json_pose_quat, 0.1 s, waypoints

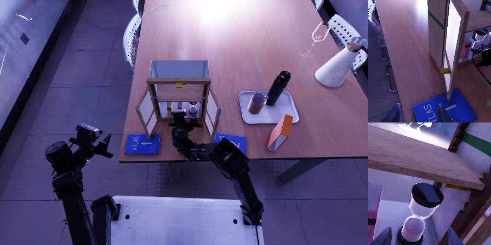R 448 -30 127, 97 -22 -6, -19 -93 30, 49. L 239 288 285, 89 -31 -34, -35 -93 -6, 33. Camera -100 -38 962, 51 3 -86, 3 -100 -2
{"right": {"position": [0.448, -0.030, 0.127], "rotation": [0.178, 0.728, 0.032, 0.661], "gripper": 0.049}, "left": {"position": [0.239, 0.288, 0.285], "rotation": [0.077, 0.803, -0.163, 0.568], "gripper": 0.033}}

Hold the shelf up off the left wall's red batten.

{"right": {"position": [0.448, -0.030, 0.140], "rotation": [0.217, 0.707, 0.117, 0.663], "gripper": 0.035}, "left": {"position": [0.250, 0.256, 0.266], "rotation": [-0.001, 0.786, -0.188, 0.589], "gripper": 0.024}}
